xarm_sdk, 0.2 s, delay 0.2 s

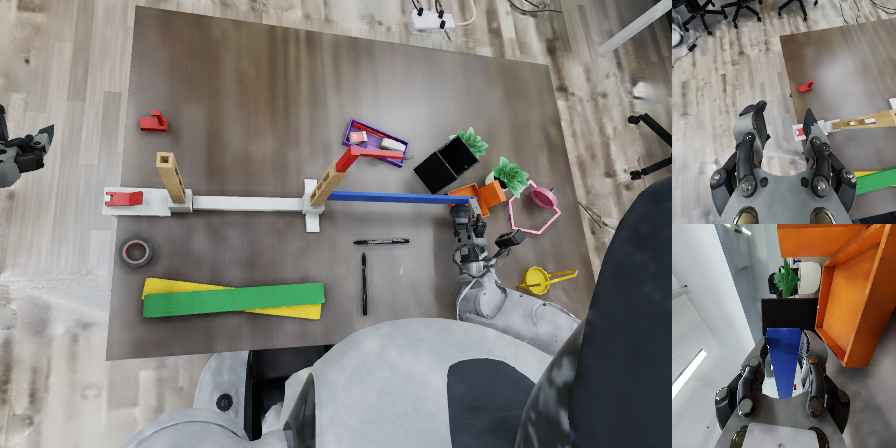R 395 -353 74, 100 -1 1, 1 1 -100, 44. L 434 490 270, 82 -16 -56, -19 -98 0, 47. Camera 141 208 875, 24 -26 -94, -6 -96 26
right.set_servo_cartesian([395.1, -353.3, 74.4, -89.4, 0.6, -90.4])
right.set_gripper_position(311)
left.set_servo_cartesian([433.7, 490.4, 270.5, 179.8, -56.1, -10.6])
left.set_gripper_position(330)

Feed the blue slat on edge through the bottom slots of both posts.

right.set_servo_cartesian([394.9, -340.3, 75.5, -89.9, 0.6, -89.9])
right.set_gripper_position(0)
left.set_servo_cartesian([433.7, 490.4, 270.5, 179.8, -56.1, -10.5])
left.set_gripper_position(331)
